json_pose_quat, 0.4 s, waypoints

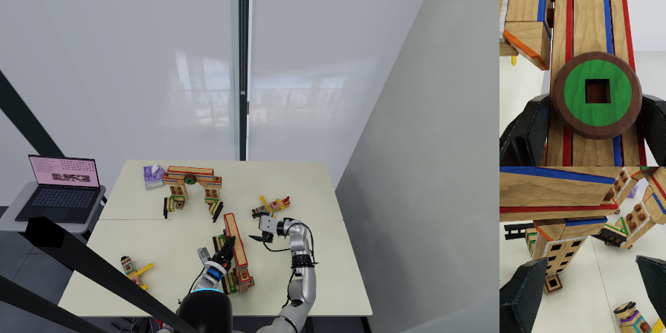R 383 -114 202, 34 85 -41, 91 -18 38, 69. L 309 -43 216, 87 -50 -1, 0 -1 100, 64. Camera -62 -68 1000, 68 -4 -73, -3 -100 2
{"right": {"position": [0.383, -0.114, 0.202], "rotation": [0.202, -0.576, -0.609, -0.507], "gripper": 0.069}, "left": {"position": [0.309, -0.043, 0.216], "rotation": [0.609, 0.616, 0.351, 0.356], "gripper": 0.064}}

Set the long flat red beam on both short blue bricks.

{"right": {"position": [0.383, -0.115, 0.202], "rotation": [0.202, -0.575, -0.610, -0.507], "gripper": 0.070}, "left": {"position": [0.309, -0.043, 0.214], "rotation": [0.609, 0.615, 0.353, 0.355], "gripper": 0.022}}
